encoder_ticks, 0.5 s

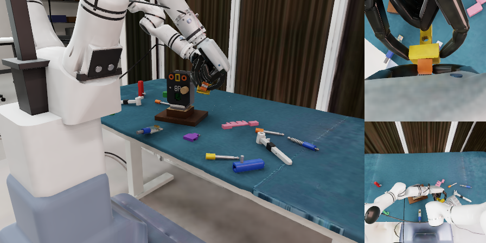R joints 108 -67 15 -103 94 79 -28, 338 -149 182, 16 49 -86, 49 -79 -36, 17, tips -9 100 116, -25 114 147, -24 69 86, -40 74 73, -55 78 62. L joints -102 -88 13 -57 109 39 -98, 353 -135 178, -71 -39 -59, 58 -80 -17, 39, tips -12 93 124, 3 128 151, 10 72 83, 28 75 80, 45 79 71. Camera -314 -648 377, 70 63 -35, 67 -74 0
3280,1288,2215,881,3120,2951,1729,17,-9,100,116,-25,114,147,-24,69,86,-40,74,73,-55,78,62,892,1042,2199,1403,3291,2487,932,39,-12,93,124,3,128,151,10,72,83,28,75,80,45,79,71

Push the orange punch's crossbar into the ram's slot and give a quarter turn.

3326,1256,2196,838,3092,2985,1799,0,-9,100,116,-25,114,147,-24,69,86,-40,74,73,-55,78,62,835,1008,2283,1512,3365,2551,768,0,-12,92,124,3,127,151,10,72,83,28,75,80,45,79,71
